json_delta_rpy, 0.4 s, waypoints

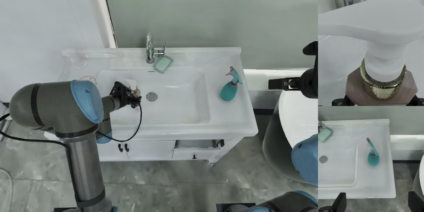R 378 -389 431, 51 1 -86, 0 -100 -2, 87. L 619 101 -23, 60 -50 -62, -64 -76 0, 68. Camera 36 0 972, 46 -2 -89, -2 -100 1

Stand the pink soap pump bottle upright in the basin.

{"right": {"position": {"x": 0.0, "y": 0.0, "z": 0.1}, "grip": 1.00}, "left": {"position": {"x": 0.8, "y": -0.1, "z": -4.2}, "rotation": {"roll": 0.0, "pitch": -0.1, "yaw": 0.0}, "grip": 0.32}}
